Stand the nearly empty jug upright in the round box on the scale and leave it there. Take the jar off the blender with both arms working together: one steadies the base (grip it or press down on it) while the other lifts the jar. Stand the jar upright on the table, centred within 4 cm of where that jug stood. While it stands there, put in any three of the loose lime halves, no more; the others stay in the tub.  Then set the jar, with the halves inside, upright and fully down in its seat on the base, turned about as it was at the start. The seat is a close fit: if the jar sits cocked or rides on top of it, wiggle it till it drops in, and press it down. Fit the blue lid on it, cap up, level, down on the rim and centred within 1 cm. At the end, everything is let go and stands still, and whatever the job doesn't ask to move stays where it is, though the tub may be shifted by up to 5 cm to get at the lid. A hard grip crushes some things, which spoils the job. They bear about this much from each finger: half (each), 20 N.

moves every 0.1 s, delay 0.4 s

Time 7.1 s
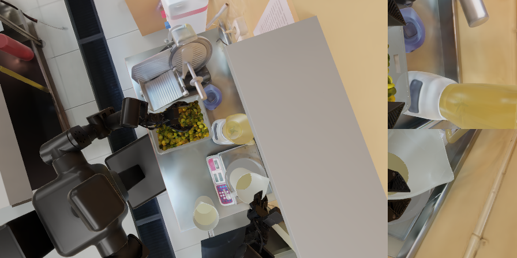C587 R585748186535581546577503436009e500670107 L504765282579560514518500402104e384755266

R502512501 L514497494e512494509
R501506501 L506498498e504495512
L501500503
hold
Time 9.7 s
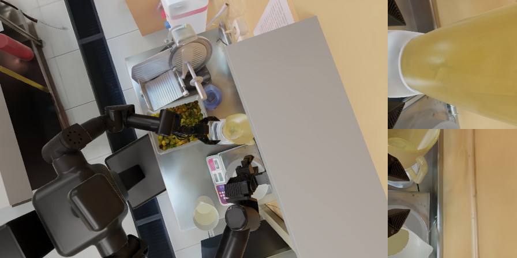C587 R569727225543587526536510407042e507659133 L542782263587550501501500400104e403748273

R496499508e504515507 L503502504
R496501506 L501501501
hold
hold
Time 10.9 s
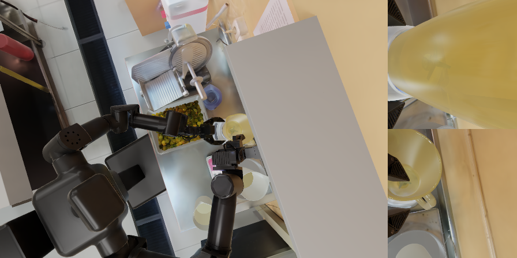C587 R557726247542589518517511402042e508661152 L549786262587550501502500400104e410746273

R504515502
R507531502499498500500 L501501500
R510542503499497500500e505526506 L502502500
R508543501e505528506 L505503499500499500500e506496503
R504537503500499502500 L508504499500498500500e509495501
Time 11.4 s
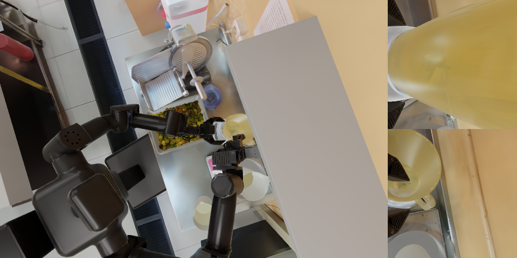C587 R558727247542589518517512402042e509663153 L549786263587550501502500400104e410745273

R502524502 L508504501
R502518500 L507503500500498500500
R502510500 L504501499
R501505499 L502499499
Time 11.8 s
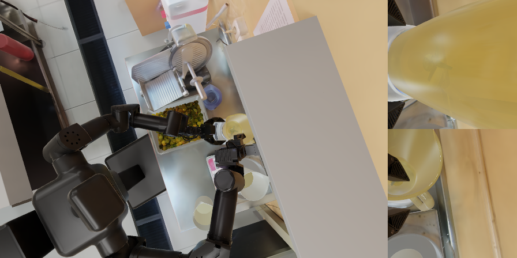C587 R562741248542589519520511403042e510670155 L550788263587550502503499400104e411745273

hold
hold
hold
hold
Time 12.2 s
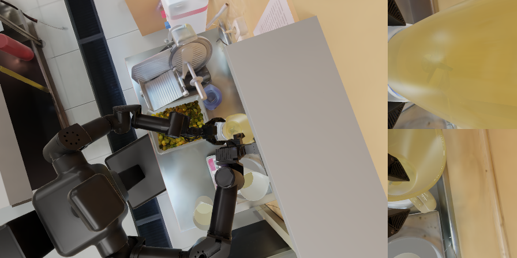C587 R562746249542589519521511403042e510673156 L552789263586550504505499400104e413744272

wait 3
R500500500500500500460 L500500501500500500491
R500500500500500500460 L500501500500500500491
R500500500500500500468 L499502500500500500492
R500500500500500500487 L498502500500500500493
R499500501500499500489 L495506500500500500493e497498507
R499501501500499500489 L492510499e494499508
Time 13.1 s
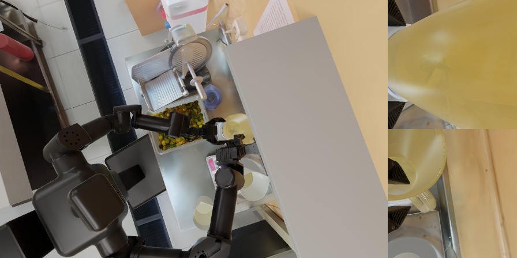C587 R562747249542589519521511403023e510673156 L552789263586550504505499400102e413744272

R500501501500500500489 L491512500501501501504
L491512499
L492512499
Re501506499 L494511500
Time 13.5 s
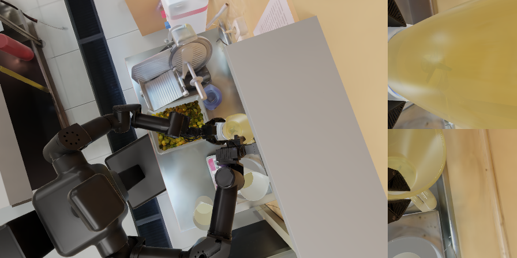C587 R563747249542589519521511403012e510673156 L552789263587549505506499400101e413744273

Re501506499 L495510500
L495510500
L495510500
L495510500
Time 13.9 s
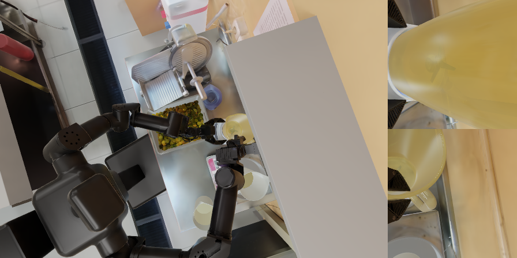C587 R563747249542589519521511403012e510673156 L551790263587548504505500400099e411744275

L495510500
L495510500
R501499499 L494511500500500502490
R502497499 L494512500
R503495498 L493512499
R503493498 L493513499
R503493498 L493513499
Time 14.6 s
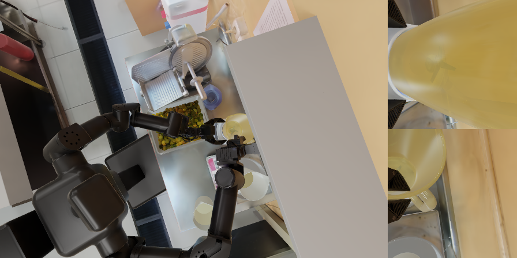C587 R563747249542589519521511403012e510674156 L551790263588548504505500400099e411744275

R504494499 L493513499
R504494499 L493513499
R504493499 L493513499
R504493500 L493513499
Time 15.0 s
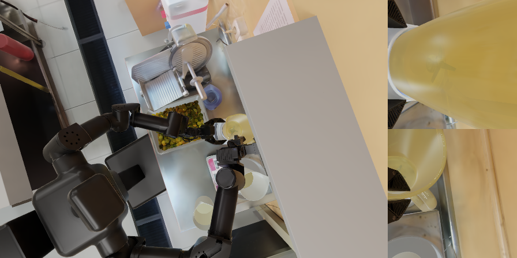C587 R562747248541589519521510403012e511674156 L551790263588548505505500400099e411744274

R504493500 L493513499
R504494500 L493513499
R504494500 L493513499
R504491499502500499490 L493514499
R504489499503500500490 L492515499
R505489500 L492515499
R505490502 L493515500500500503490
R505490502 L493515501500500503490
R505491502 L493515501500500503490
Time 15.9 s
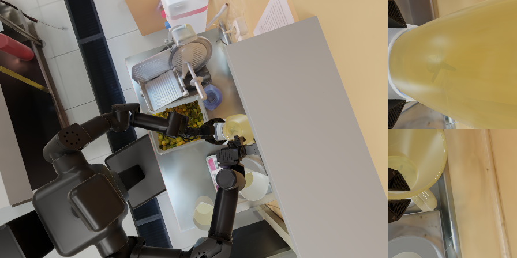C587 R562747248540589519522511403011e511674155 L551789263588548505505500400099e411744274

R504491502 L493515501500500503490
R504491502 L493515501500500503490
R504491502 L492515501500500503490
R504492502 L492515501500500503490
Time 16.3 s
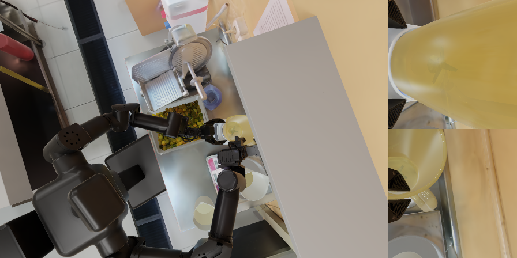C587 R562746247540590520522512403011e511674154 L551790262588547504505499400098e411745274

R504498500 L493514500500500503490
R503500500 L494512499500500503504
R503500500 L494512499
R502497500 L494512499
R502493500 L493512499
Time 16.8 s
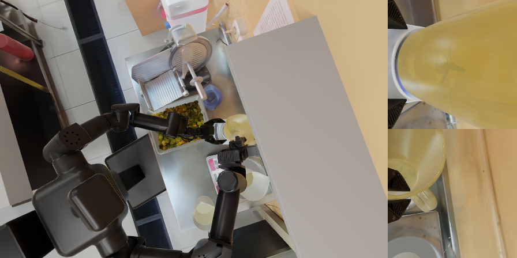C587 R563744248540589521522513403011e511673154 L550790263588548504505499400096e411745274

R502489500499501499490 L493512499
R501488499 L493512499
R498495502 L494511499
R495501503 L494511499
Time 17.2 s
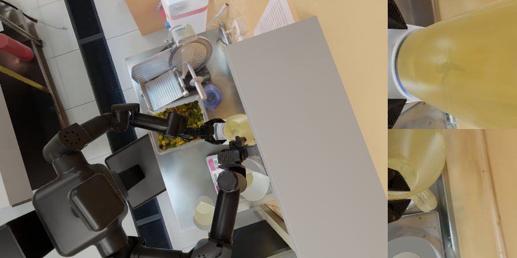C587 R563743248540589521522513403011e511673154 L550790263588548504505499400096e411745274

R495503502 L494511499
R495503502 L494511499
R495503502 L494511499
R495503502 L494511499
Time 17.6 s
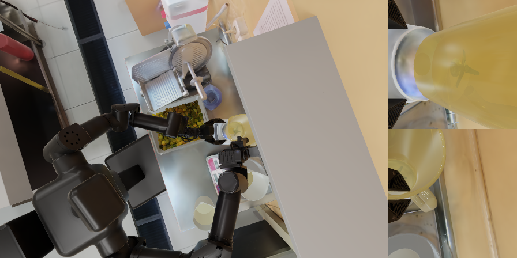C587 R564739247542589519520512403011e510671154 L550791263588548504505499400096e410745274

R496503502 L494511499
R497502502 L494511499
R498502501 L494511499
L494511499
L494511499
L494511499
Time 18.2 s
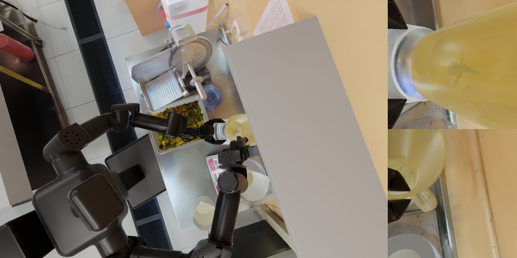C587 R564740247542589519521512403011e510671154 L550791263588548504505499400096e410745274

L494511499
L488507499500500502514
L482502498500500502507
R498492498 L468488500500501501507
R497484497 L457477502500502500500
R481485482500495500490 L446480510500505500500
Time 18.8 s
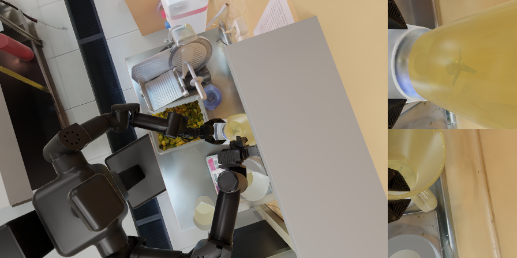C587 R563740248541589520521512403011e510671154 L549791263587549505506499400096e409745275

R466491468500491500490 L440487514500507500500
R455504458500488500490 L436491520501507501500
R453510458501486500490e495509440 L435492518501508501500
R451522459500482502490e491513444 L436490518501508502500
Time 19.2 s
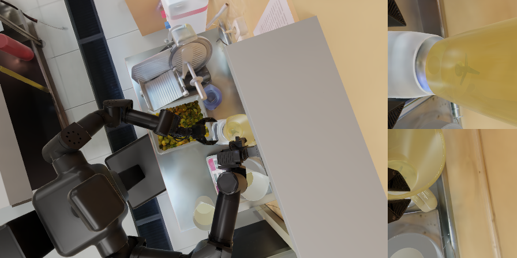C587 R561738246540589520522511403011e510671151 L536785263587549502503499400103e398745282

R452530461500479503490 L435491517501507504500e442465523
R454537463499477503490 L436488516501506506500e445458521
R456541464499476503490 L435488513501505507500
R456543465499475503490 L435487512502505508500
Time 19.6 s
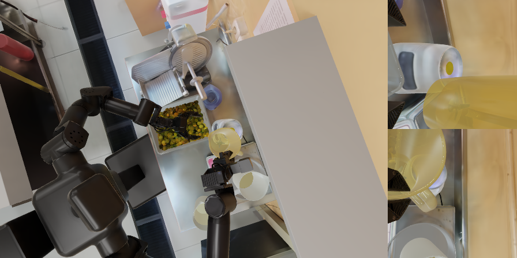C587 R543740231535589527540512409011e509672130 L513779269587549493492499400103e375737295

R456544464499475503490 L434488510503505509500
R458546466499476503490 L440490509503504509500
R474529479498487503490 L456499504503504509500
R474531479498487503490 L450501505503505511500
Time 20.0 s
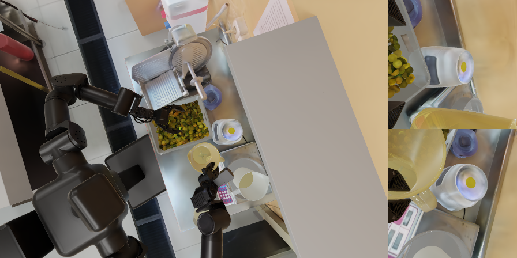C587 R525754218521590538569513429011e504677113 L489772275583554486485499401103e356717305

R474542478500483501490 L442491507502504510500
R468557468498483504490 L435488514505504511500
R474551475499488504490 L445486513504503509500
R482544481499492503490 L455486512503502507500
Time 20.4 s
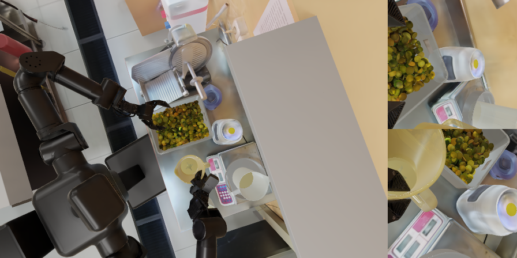C587 R512768207508591540585515449011e500681105 L472766278578560485481500402103e352682314

R488533488499495502490 L470490509502501505500
R492526492 L481494507501500503500
R495518498 L492497502
R496516499 L497499501
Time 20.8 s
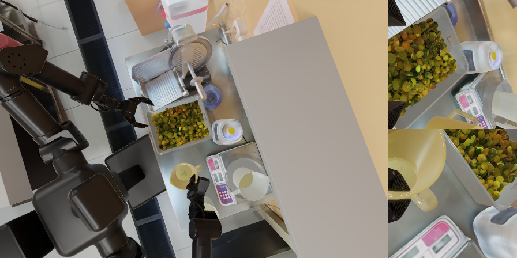C587 R503787199497591541595516471011e497686101 L448761281569570481474499403103e359645306

R497510499 Le505497500
R497505499 Le505497500
R497502499 L498502499
R498502499
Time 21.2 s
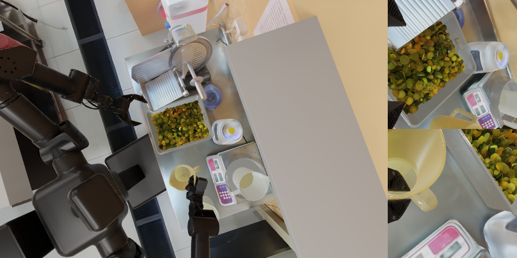C587 R501796196495591540595516474011e497689102 L441758283566573482474500403103e358638300

R498502499
R498502498
R498502498
R498502498
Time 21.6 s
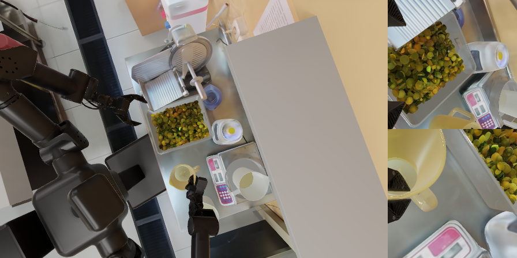C587 R501798196495591541595517474011e498690102 L441758283566573482474500404103e359637300

R498502498
R498502498500500500526
R499501498500500500526
R499500499500500500522
R501499500500500500508
R502486501
R504472502
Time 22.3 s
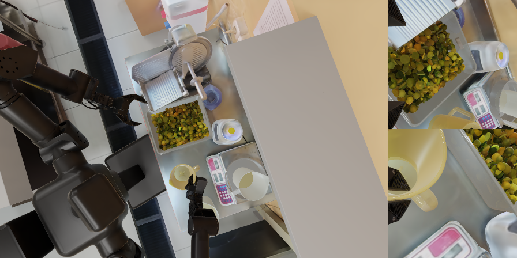C587 R500798196495591541595517474021e498690102 L441758283566573482474499403103e359637300

R507452509501499498500
R507440514502498498500
R497457537505491496500
R486482556507485495500
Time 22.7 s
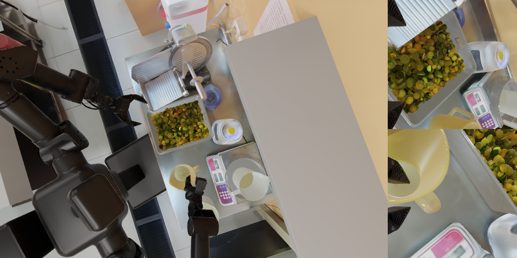C587 R499795195493592540595518474035e498689102 L441758283566573482474499403103e359637300

R473501563506481496500
R472509562506481497500
R470514561506482497500
R470516560506482497500
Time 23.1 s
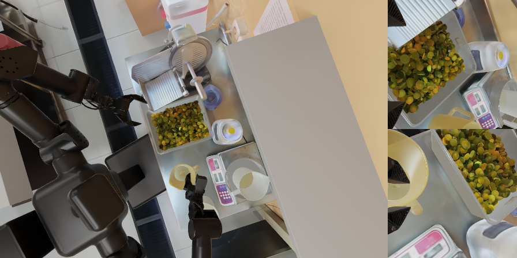C587 R499779205493590543597516482035e499684105 L441758283566573482474499403103e359637300

R470519560506482498500
R471521560506483498500
R471524558506483498500
R471526557505483497500
